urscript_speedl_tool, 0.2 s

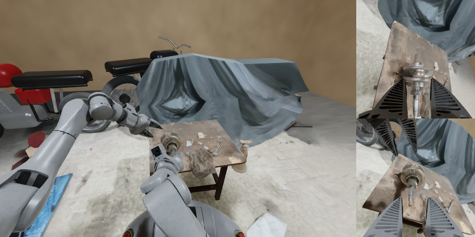R -21 498 499, 7 51 86, 87 -46 20, 61. L -120 451 638, 46 71 54, 76 -62 18, 61. Base. Camera 628, 0 50 87, 100 0 0

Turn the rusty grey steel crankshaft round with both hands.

speedl(in_tool([0.000, 0.000, 0.000, 0.00, 0.00, 0.00]), a=5) # right
rq_move(123) # right
speedl(in_tool([0.000, 0.000, 0.000, 0.00, 0.00, 0.00]), a=5) # left
rq_move(123) # left
set_base([0.048, 0.009, -0.02])
